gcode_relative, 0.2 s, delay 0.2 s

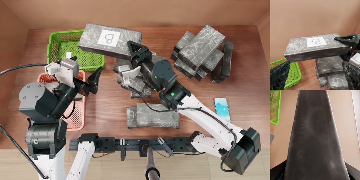R 348 53 392, 81 59 -1, 0 1 100, 49. L 250 192 453, 90 -41 -18, -42 -91 0, 88. Camera 15 26 913, 31 2 -95, 0 -100 -2

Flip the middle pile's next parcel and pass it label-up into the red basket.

T1 G91 G1 X0.0 Y0.0 Z0.0 A0.0 B0.0 C0.0 S6.3
T2 G91 G1 X0.0 Y0.3 Z0.1 A-16.2 B7.8 C1.8 S88.2
